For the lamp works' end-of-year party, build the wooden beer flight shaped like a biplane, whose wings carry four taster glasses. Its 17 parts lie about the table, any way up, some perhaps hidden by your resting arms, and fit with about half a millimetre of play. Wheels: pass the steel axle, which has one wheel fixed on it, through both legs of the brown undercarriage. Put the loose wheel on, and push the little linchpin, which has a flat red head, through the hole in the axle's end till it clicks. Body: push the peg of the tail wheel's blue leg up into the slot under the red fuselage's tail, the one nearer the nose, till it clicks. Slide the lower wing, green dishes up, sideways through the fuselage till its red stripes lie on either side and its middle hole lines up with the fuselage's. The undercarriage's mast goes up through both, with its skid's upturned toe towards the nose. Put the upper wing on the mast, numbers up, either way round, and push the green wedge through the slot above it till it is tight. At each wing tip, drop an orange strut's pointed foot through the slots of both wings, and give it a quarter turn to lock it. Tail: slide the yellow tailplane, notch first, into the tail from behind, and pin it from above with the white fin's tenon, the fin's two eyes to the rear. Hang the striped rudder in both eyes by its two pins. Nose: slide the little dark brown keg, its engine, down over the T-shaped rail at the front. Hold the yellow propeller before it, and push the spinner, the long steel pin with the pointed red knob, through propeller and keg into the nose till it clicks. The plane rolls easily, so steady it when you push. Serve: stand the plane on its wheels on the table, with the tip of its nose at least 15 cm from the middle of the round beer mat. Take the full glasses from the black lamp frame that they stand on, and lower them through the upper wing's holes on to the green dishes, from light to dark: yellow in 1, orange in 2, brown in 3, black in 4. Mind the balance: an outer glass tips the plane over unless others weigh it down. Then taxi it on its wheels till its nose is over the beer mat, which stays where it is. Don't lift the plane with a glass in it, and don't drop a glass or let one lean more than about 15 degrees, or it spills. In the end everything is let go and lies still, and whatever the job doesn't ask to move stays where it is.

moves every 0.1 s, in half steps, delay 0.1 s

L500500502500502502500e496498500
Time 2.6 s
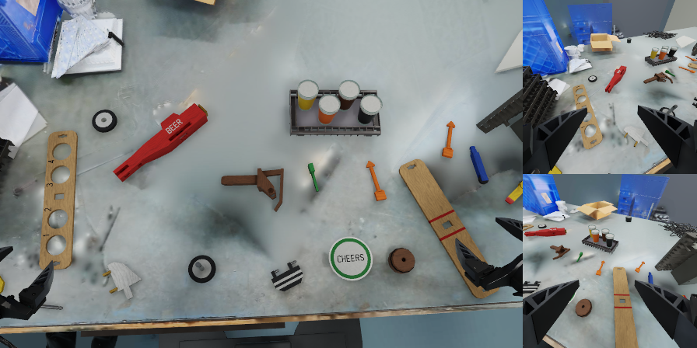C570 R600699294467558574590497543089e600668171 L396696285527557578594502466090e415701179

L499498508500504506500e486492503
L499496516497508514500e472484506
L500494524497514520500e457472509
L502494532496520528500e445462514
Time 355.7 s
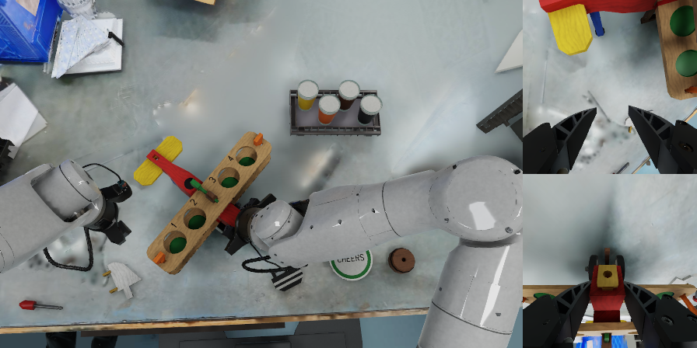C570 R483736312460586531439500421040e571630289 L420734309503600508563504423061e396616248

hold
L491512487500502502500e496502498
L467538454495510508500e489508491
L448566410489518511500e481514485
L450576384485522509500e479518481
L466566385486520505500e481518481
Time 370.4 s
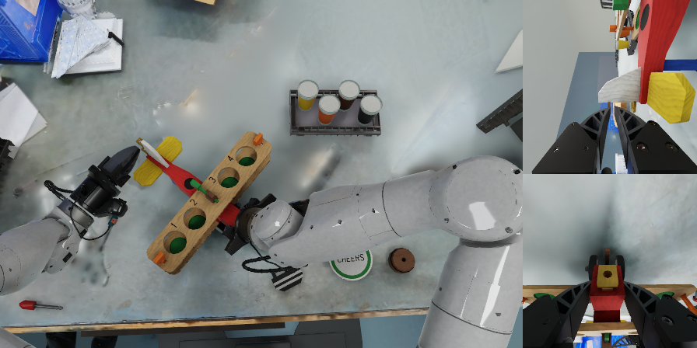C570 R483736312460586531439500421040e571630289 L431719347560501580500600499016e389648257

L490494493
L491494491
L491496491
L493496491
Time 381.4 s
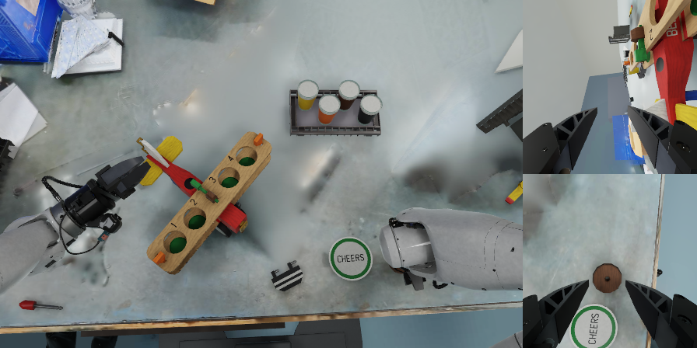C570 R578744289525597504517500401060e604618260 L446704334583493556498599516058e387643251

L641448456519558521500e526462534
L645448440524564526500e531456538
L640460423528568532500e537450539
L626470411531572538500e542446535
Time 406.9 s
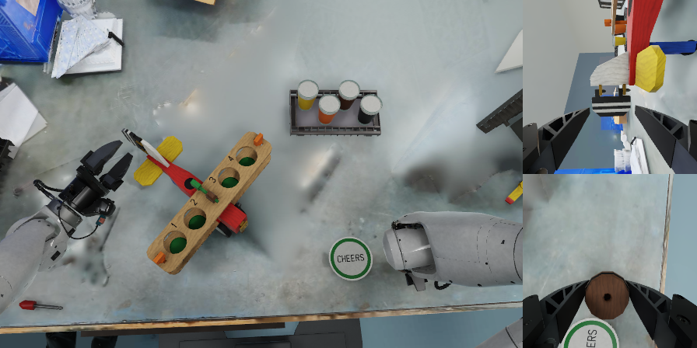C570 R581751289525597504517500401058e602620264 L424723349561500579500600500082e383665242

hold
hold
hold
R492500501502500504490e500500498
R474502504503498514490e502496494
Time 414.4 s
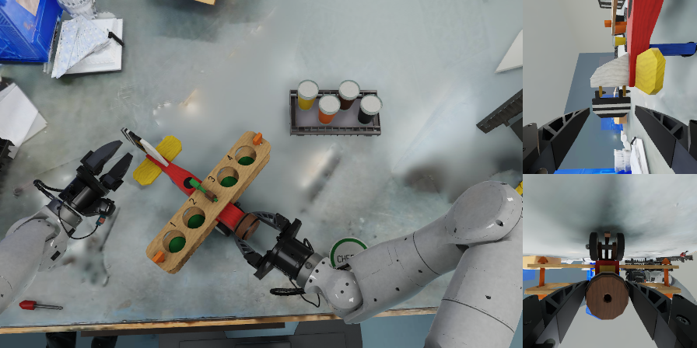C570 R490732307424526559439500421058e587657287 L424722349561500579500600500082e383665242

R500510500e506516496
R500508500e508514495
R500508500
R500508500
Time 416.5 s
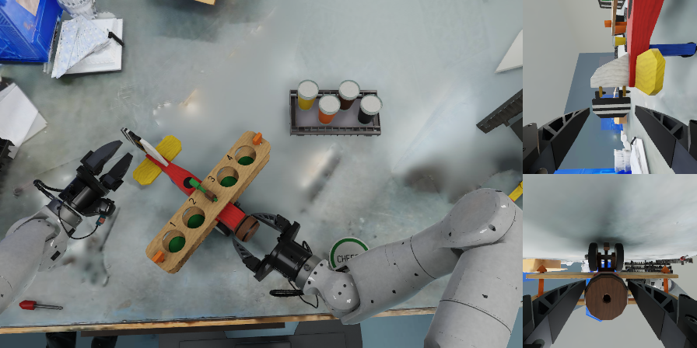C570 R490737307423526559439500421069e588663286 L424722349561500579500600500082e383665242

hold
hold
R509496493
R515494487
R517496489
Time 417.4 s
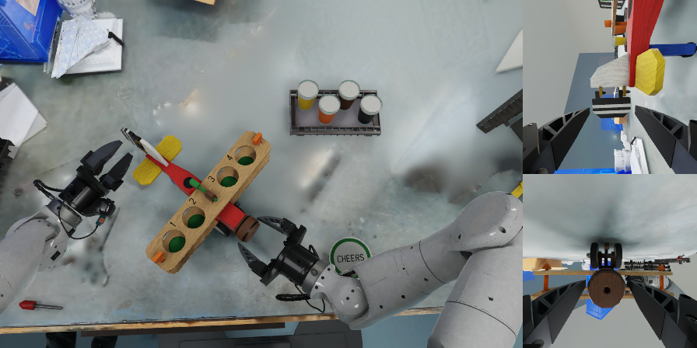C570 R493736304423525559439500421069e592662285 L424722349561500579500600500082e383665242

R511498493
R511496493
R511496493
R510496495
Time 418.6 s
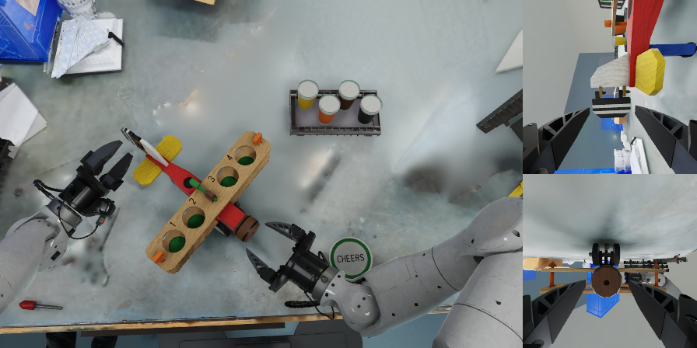C570 R498734300423526559439500421069e596660282 L424722349561500579500600500082e383665242

R506498496e513500491
R506498494e513500491
R506498494
R504498494
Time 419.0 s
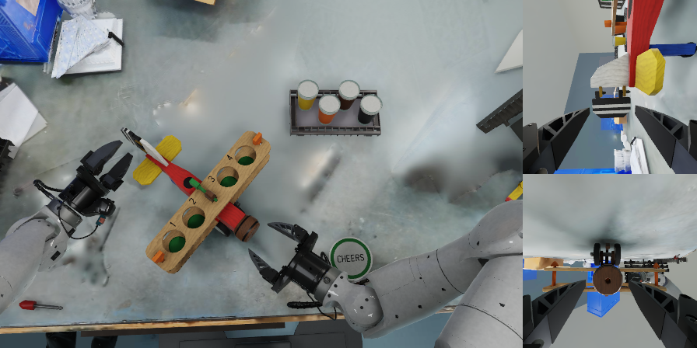C570 R499734300423525559439500421069e597660281 L424722349561500579500600500082e383665242

R506498494
R504498494
R502500496
hold
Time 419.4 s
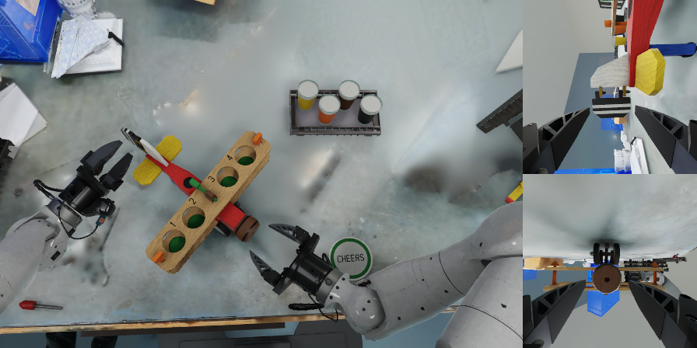C570 R499734299423525559439500421069e598660280 L424722349561500579500600500082e382665241

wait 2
L494504498498496500500e498498494
L475516488490490499500e494498477
L448532474482484499500e487496457
L421544458476476500500e484490439
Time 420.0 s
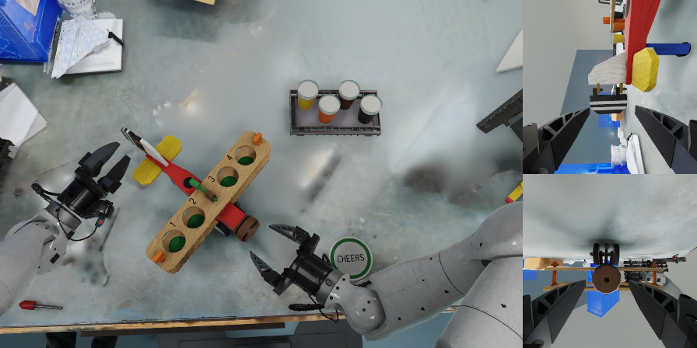C570 R499734299423526559439500421069e598660280 L419725347556505583500600494082e381664236

L400552441468470502500e483478425
L387552424464468503500e486462415
L380544407459468507500e490444411
L383534394455472513500e498424414
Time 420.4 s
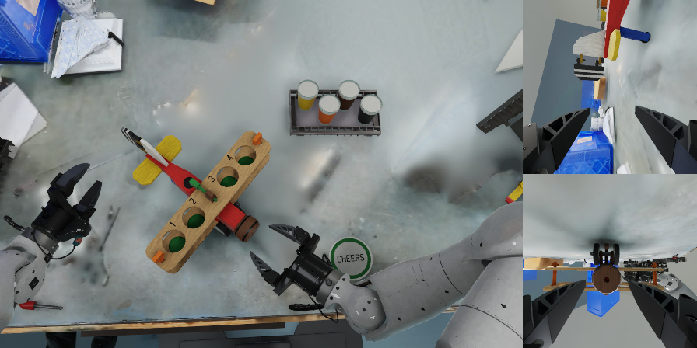C570 R499734299423526559439500421069e598660280 L398736333537529588502595469082e379656222

L395514391453476515500e505406426
L412504388451480519500e516390445
L436498387448488520500e524382466
L461492393446496520500e533380488
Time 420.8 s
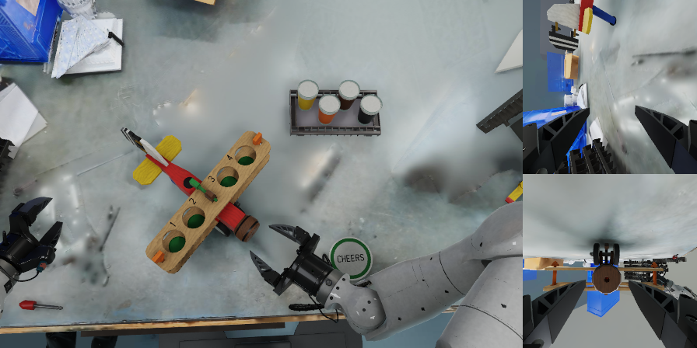C570 R499734299423526559439500421069e598660280 L380737312520561576498578438082e382637211

L483486405448502522500e540386507
L502488414450506521500e543396523
L515490425455508517500e542412533
L518496437461508515500e538432537
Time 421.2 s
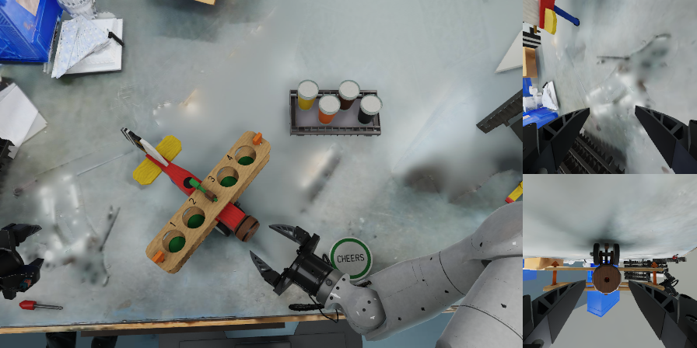C570 R499734299423526559439500421069e598660280 L380734294512586550487551415082e389618212

L517498451469508512500e530452532
L512500471481506507500e519472521
L503500488494502504500e507488511
L500502496
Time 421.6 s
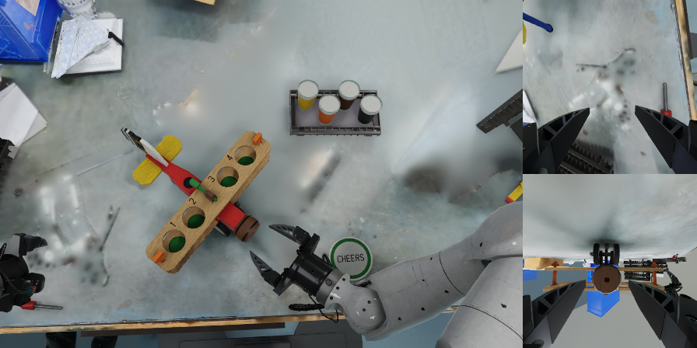C570 R499734299423526559439500421069e598660280 L382734288509593537481538409082e393610216

hold
hold
hold
L491512489494498504500e496504506
L469542462477494510500e487516515
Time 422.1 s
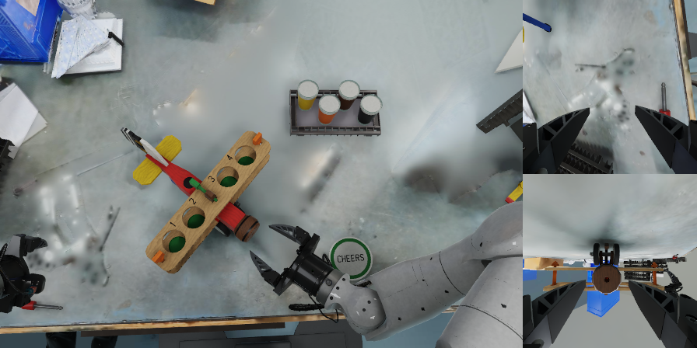C570 R499734299423526559439500421069e598660280 L381734287507593535481536409082e393611218

L447570430463488517500e476532524
L440578410455484519500e472542528
L452566408457484515500e474540524
L470542438471488510500e483530515
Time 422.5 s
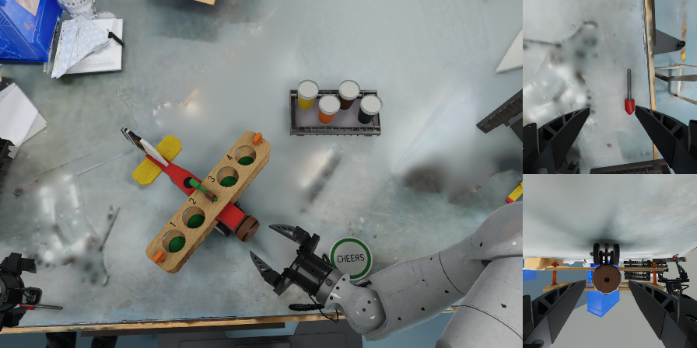C570 R499734299423526559439500421069e598660280 L369748270491599506488505401082e389616221

L492518473490496503500e492514505
L500504496
hold
hold
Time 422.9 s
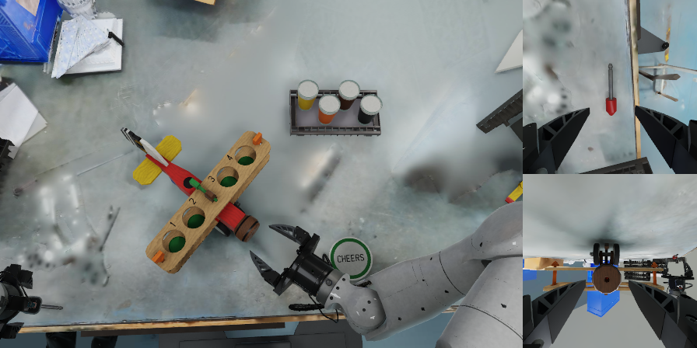C570 R499734299423526559439500421069e598660280 L368750267490599501490500401082e388619223

hold
L498512502500500500460
L496522502500498500460
L498518500498498500474
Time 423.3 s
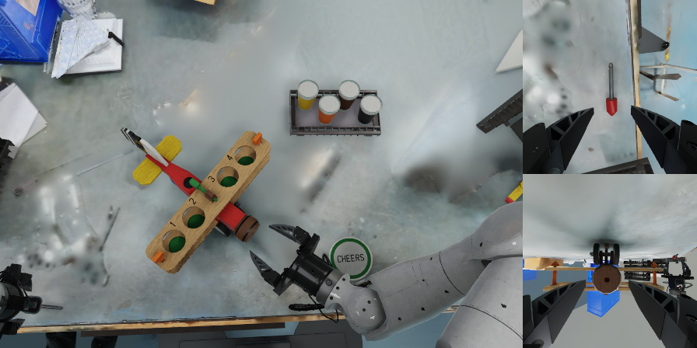C570 R499734299423526559439500421069e598660280 L368752267490599501490500400050e387620223

L500514500498500500493
L498516502
L498520500
L498520500
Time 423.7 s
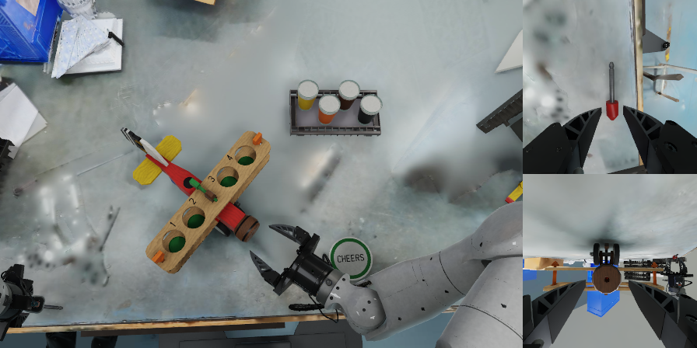C570 R499734299423526559439500421069e598660280 L368755267490599501490500401044e385623223

L498514500
L498508500
L498506500
L498506500
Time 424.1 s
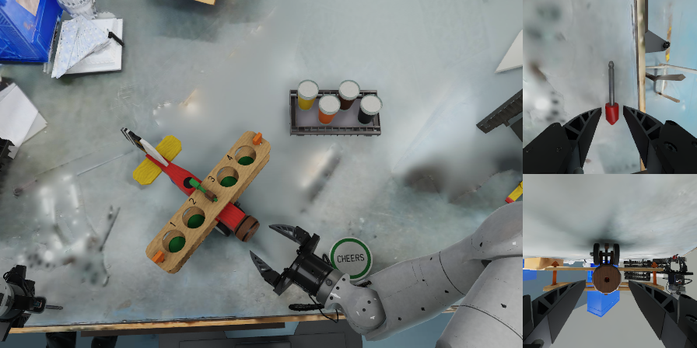C570 R499734299423526559439500421069e598660280 L368757267490599500490499401044e385625224

L498506500
L498504502
hold
L500502500500500500460
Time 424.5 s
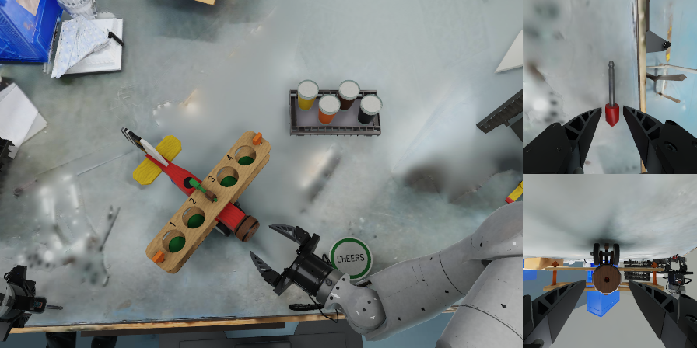C570 R499734299423526559439500421069e598660280 L368757267490600501490500401044e384625224

L500502500500500500460
L500502500500500500471
L500502500500500500482
L500502500500500500482
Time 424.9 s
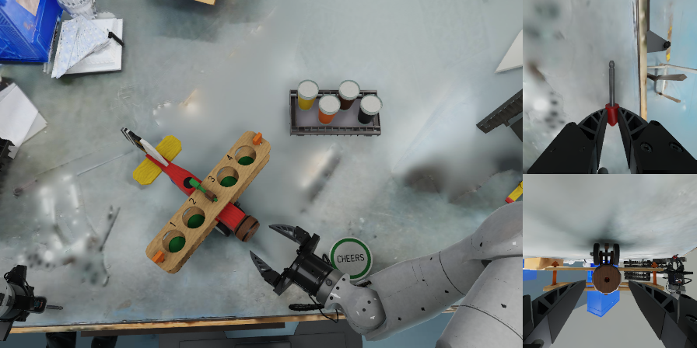C570 R499734299423526559439500421069e598660280 L368757267490599501490500401020e385625224

L500502500500500500482
L500492500
L500484498
L500478500
L498476502
L498476500
L498476500
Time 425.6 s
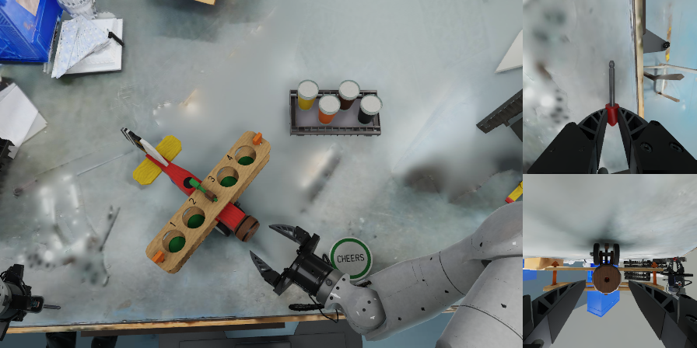C570 R499734299423526559439500421069e598660280 L367753267490600501490500401020e386622223

L500486500
L500494500
hold
hold
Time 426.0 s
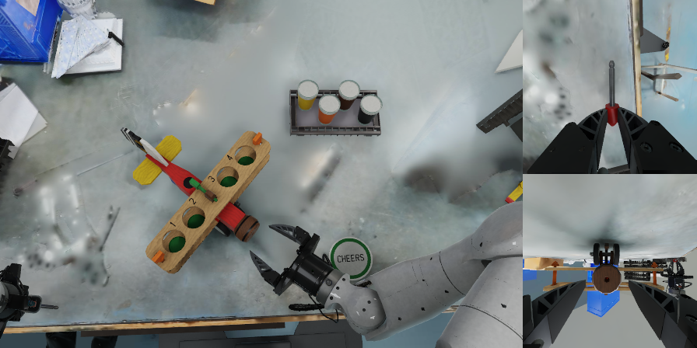C570 R499734299423526559439500421069e598659280 L367751267490599501490500401020e387620223

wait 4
R506502504500502498500e502496500
R517510517501506492500e502490498
R536520535499510486500e504482498
R555528550497516482500e506472494
R576534565498520476500e509466493
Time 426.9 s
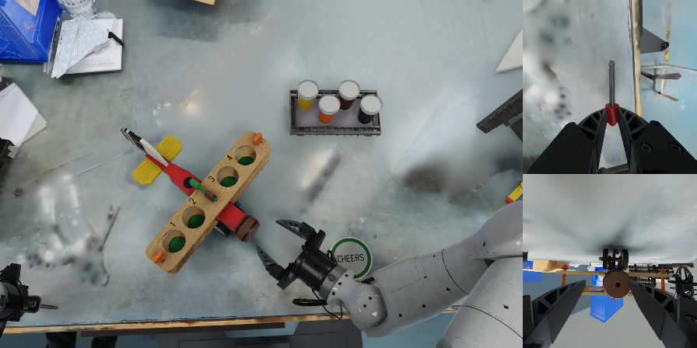C570 R506738305431533564433505426069e599656279 L367751267490599501490500401020e387620223

R595534575498524470500e511460491
R616530584496530468500e513456487
R632526585494536468500e513454483
R649518582494540468500e513452481
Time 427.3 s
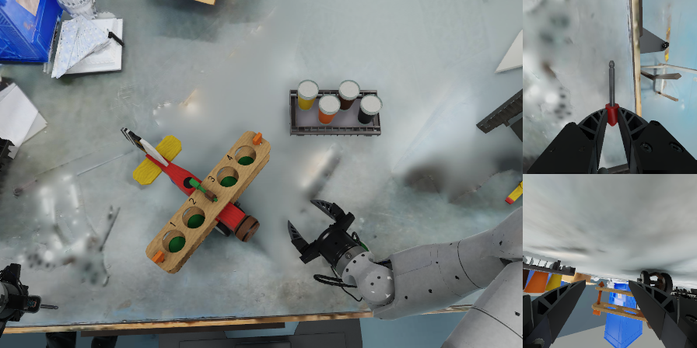C570 R530745322456549575421519441069e601648277 L367751267490599501490500401020e387620223

R663508575494542470500e514450477
R672500566492546471500e516450473
R679492552490550475500e516452467
R674482538489552481500e516452465
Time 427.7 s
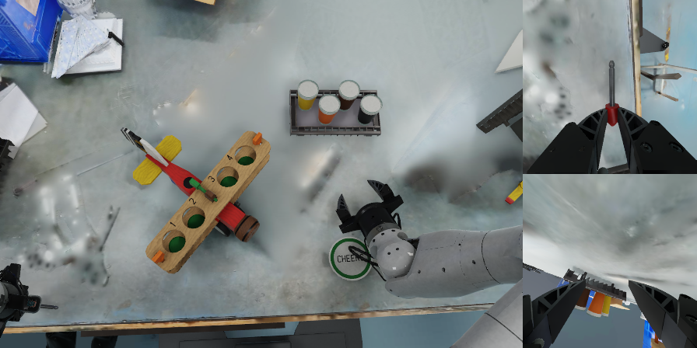C570 R565746335494561579411533468069e604638272 L367751267490599501490500401020e387620223

R669476522489552485500e515456463
R656472505489552491500e515458461
R643474492488550497500e515464459
R626474483490548501500e515470459
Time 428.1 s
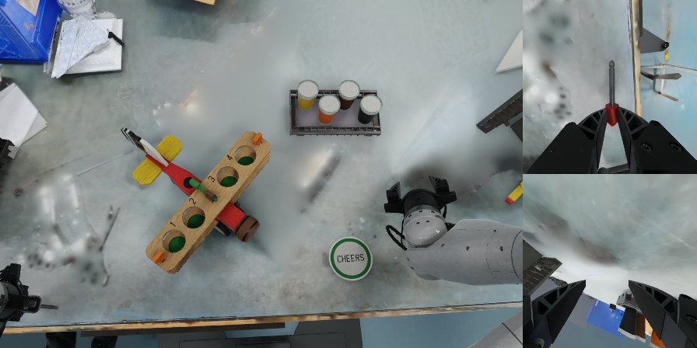C570 R598742335528568568407538500069e607630264 L367751267490599501490500401020e387620223

R608476475490546503500e513474461
R586482472491540507500e510478465
R570484473493536510500e510482469
R556488472495530510500e508486472
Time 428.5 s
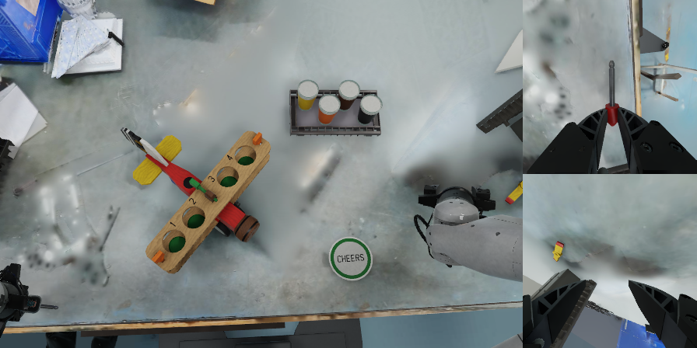C570 R617739329543574551410534526069e609625257 L367751267490599501490500401020e387620223

R540490479497524508500e508490476
R527494484498518506500e505494484
R515494493500510504500e503496490
R506498498e502498494
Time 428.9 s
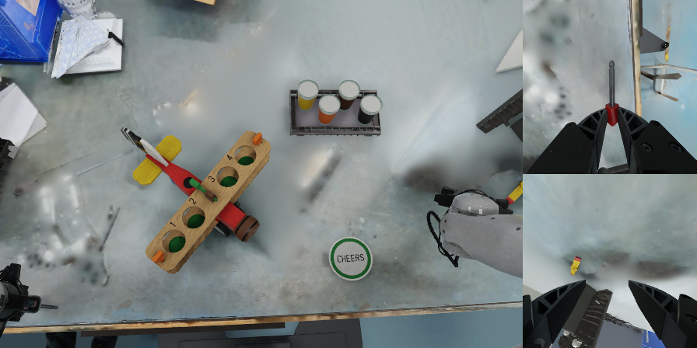C570 R622737325546577545412531537069e611624254 L367751267490599501490500401020e387620223

hold
hold
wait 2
R506502502500502502500e500502502
R523512510498508504500e502510506
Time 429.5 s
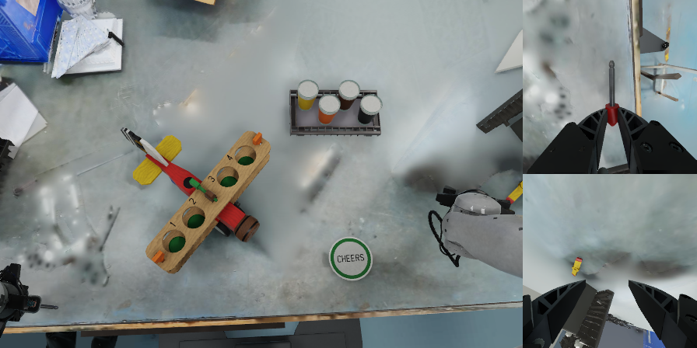C570 R623737325545577544412530537069e611624254 L367751267490599501490500401020e387620223

R547526515497516508500e505522512
R562534524499522514500e507532515
R578538525501528516500e509538517
R590538526505532516500e511544515
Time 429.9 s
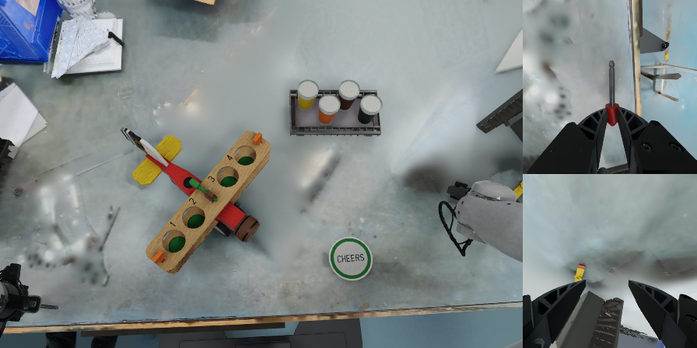C570 R635744329544582536416522550069e612629256 L367751267490599501490500401020e387620223

R597536523507534519500e511546513
R597530519511534519500e509546509
R595518517513532517500e510542505
R583512512511526515500e508536503
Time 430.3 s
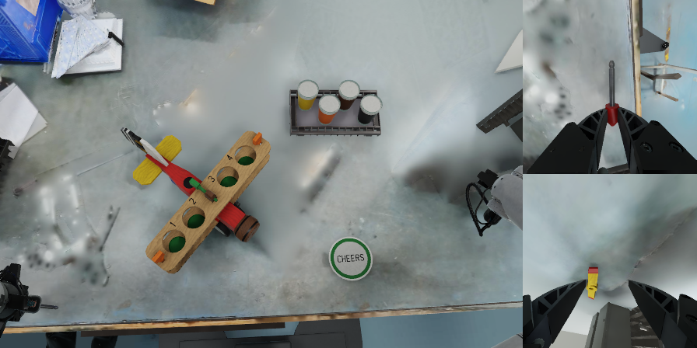C570 R654751332539586531429508570069e614638258 L367751267490599501490500401020e387620223

R566504509511520511500e506528500
R540500505508514505500e504516500
R516500503504506502500e502506500
hold
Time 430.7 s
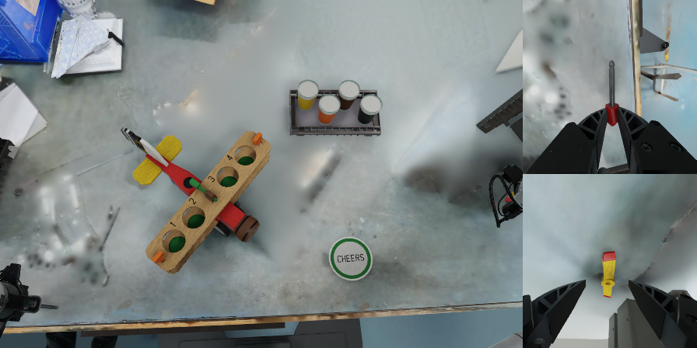C570 R663751334538587532436500577069e615642258 L367751267490599501490500401020e387620223

hold
hold
hold
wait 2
R502508504500500498477
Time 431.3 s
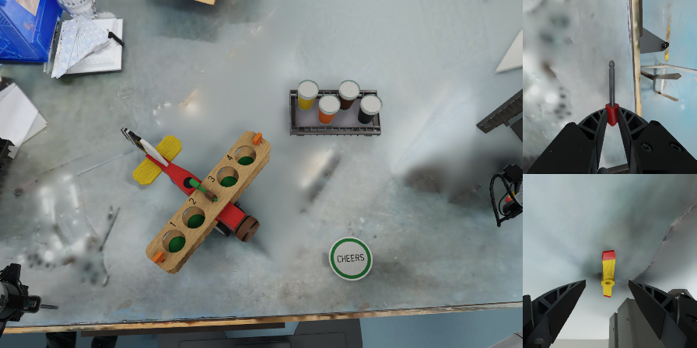C570 R663751334538587532436500577069e615643258 L367751267490599501490500401020e387620223

R505518510500500498477
R503512508500500500487
R503508508
R505512508
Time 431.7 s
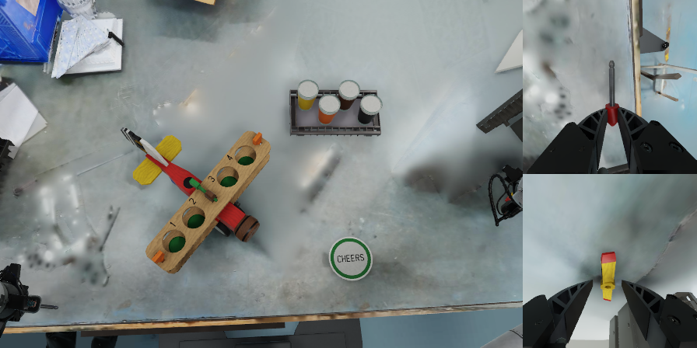C570 R664754335538587532436500577047e614645261 L367751267490599501490500401020e387620223

R506516506
R506514506
R504508506
R502504506
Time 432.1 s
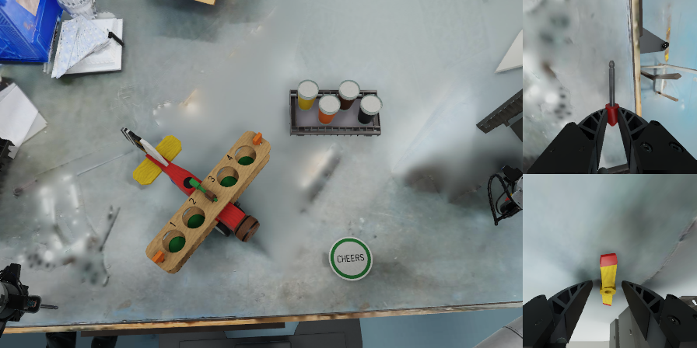C570 R665757336538587532436500577047e613647263 L367751267490599501490500401020e387620223

R502502504
R502504504
R502504504
hold
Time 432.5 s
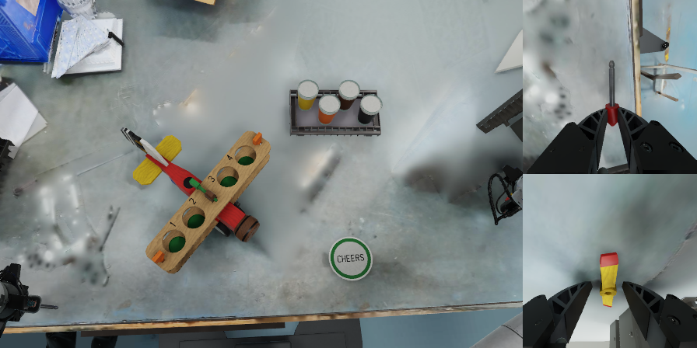C570 R665758336538587532436500577047e613648263 L367751267490599501490500401020e387620223

hold
R498498502500500500460
R498498502500500500460
R498498502500500500468
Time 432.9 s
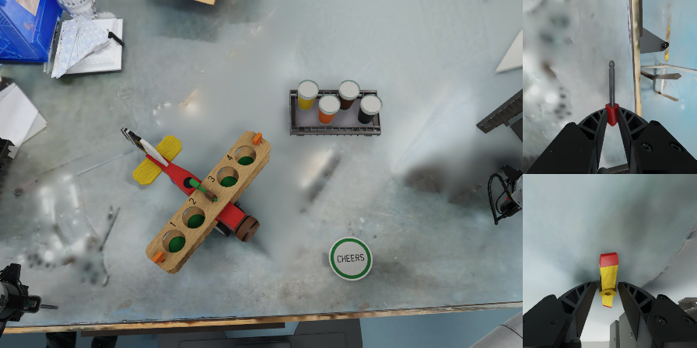C570 R665758336538587532436500577024e613648264 L367751267490599501490500401020e387620223

R498498502500500500477
R498500502500500500477
R498500500500500500477
R500492500
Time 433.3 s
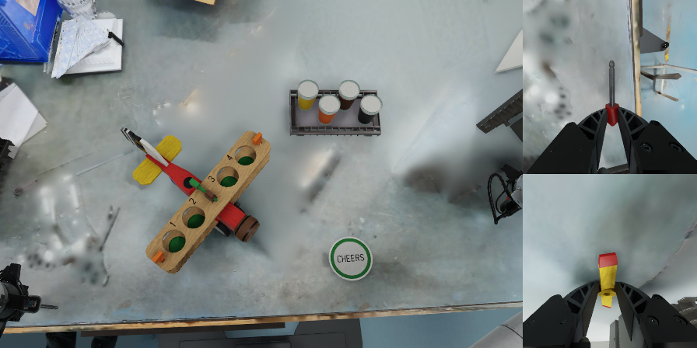C570 R665758336538587532436500577024e613647264 L367751267490599501490500401020e387620223

R500484500
R502480498
R502480496
R502480496
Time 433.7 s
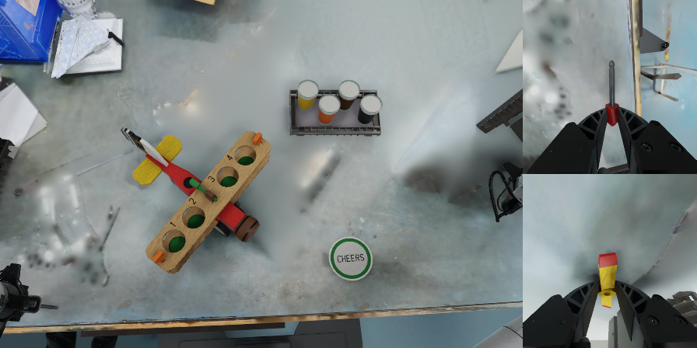C570 R665754337538587532436500577024e613646262 L367751267490599501490500401020e387620223

R502482496
R502490496
R502498496
R502502494
